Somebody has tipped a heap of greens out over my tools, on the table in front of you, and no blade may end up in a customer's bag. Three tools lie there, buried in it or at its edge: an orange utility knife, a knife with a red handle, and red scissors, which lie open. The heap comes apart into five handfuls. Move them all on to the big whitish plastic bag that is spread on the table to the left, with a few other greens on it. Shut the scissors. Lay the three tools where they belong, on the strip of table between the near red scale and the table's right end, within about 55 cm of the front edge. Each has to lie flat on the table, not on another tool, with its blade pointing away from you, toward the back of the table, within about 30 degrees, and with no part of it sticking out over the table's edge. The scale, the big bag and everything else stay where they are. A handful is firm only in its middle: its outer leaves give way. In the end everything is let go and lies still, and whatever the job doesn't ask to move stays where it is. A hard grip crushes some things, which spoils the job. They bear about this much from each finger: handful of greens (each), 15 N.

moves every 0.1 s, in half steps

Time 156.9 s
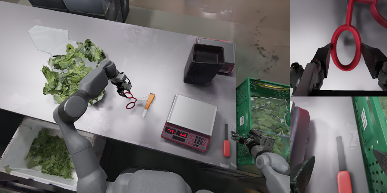C565 R642732299515579560597500476088e610615182 L472758370531595491462503408045e420651298

L510482449498462498490
L510488441498464498490e437470450
L510492441498464500490e439478451
L519492443500464498490
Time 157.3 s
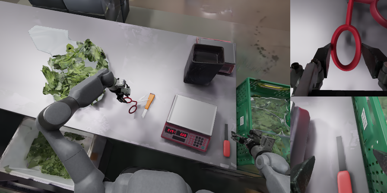C565 R642732299515579560597500476088e610615182 L471758360531595499490502400045e409645289

L521488445499464496490
L515490444500464498490
L509492443498464500490
L510492441498464500490
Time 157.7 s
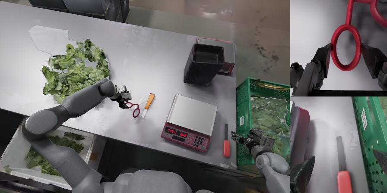C565 R642732299515579560597500476088e610615182 L472757350530595507519501402045e400643280

L511494445500464498490
L513494444500464498490
L513490444500464498490e481484465
L516486446500466500490e489476467
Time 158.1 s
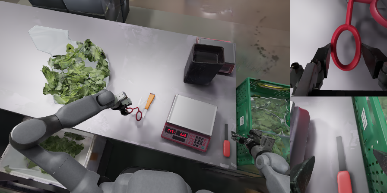C565 R642732299515579560597500476088e610615182 L472757340528595515546501411045e393643272

L505492446498464502490
L507496444498464500490
L505496444498464500490e505466476
L505496446498464502490e516456478
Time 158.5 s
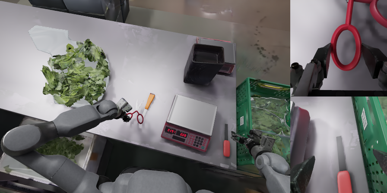C565 R642732299515579560597500476088e610615182 L472757329522595520569499428045e392638267

L502496449500464502490
L503496446500464502490
L505496446498464500490e534450487
L505496446498464502490e539448492
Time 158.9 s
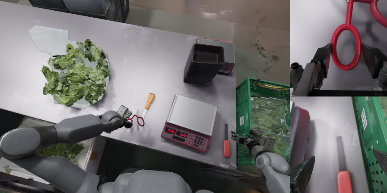C565 R642732299515579560597500476088e610615182 L472757319515596524587499450045e397631265

L499498447501462504490
L504510450500468502490
L508518460500472500490
L508528478500486500490
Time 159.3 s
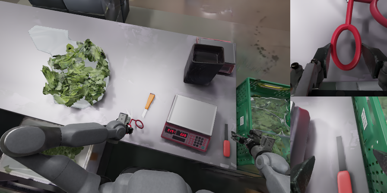C565 R642732299515579560597500476088e610615182 L472760310508596527596500472045e401628267

L509530492e492534532
L506526501e483542528
L509516502
L507510507
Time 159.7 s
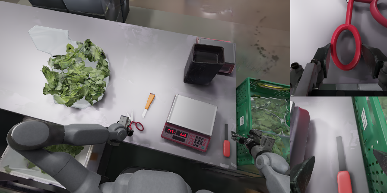C565 R642732299515579560597500476088e610615182 L472766308507596526596501472045e400633272

L508510509
L507510507e490526512
L506510507e486530511
L507510507
